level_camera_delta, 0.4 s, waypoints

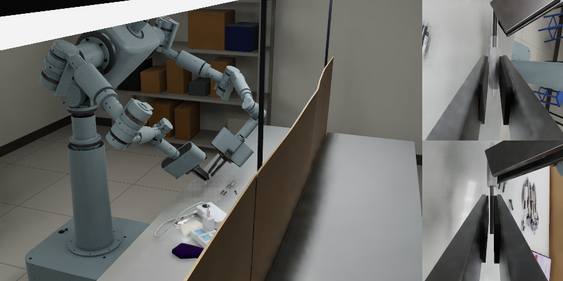R -24 788 1743, 62 68 39, 77 -62 -14, 4. L 3 792 1795, -63 75 -17, -77 -62 14, 11. Camera 867, 0 34 94, 100 0 0

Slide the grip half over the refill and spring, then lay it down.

R500500500500500500496 L499500496500501499494
